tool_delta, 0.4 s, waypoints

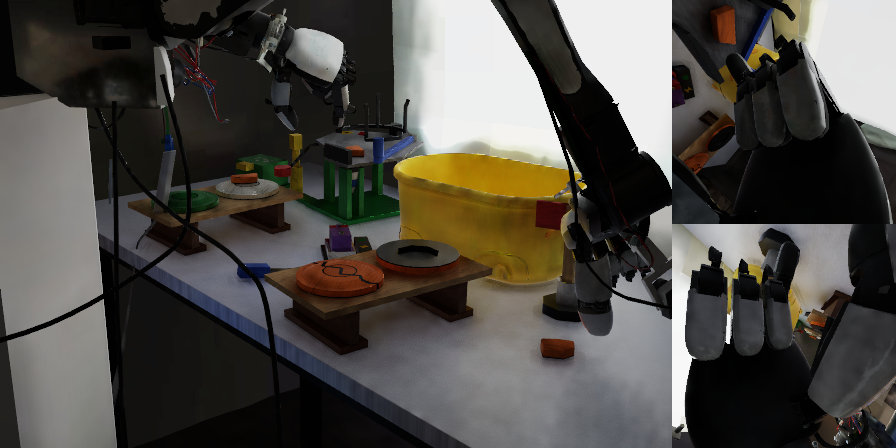R 307 384 869, -24 97 11, -26 5 -96, 49, tips 32 111 76, 35 37 82, 22 77 10, 38 76 -3, 52 74 -17. L -35 245 1343, 6 100 -8, 100 -6 1, 57, tips 31 -109 76, 32 -26 80, 21 -71 12, 36 -70 -1, 51 -70 -13. Camera 438, 0 30 95, 100 0 0

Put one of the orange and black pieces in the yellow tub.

R498520504496517495507t500499500i500501500 L530519485506510488498
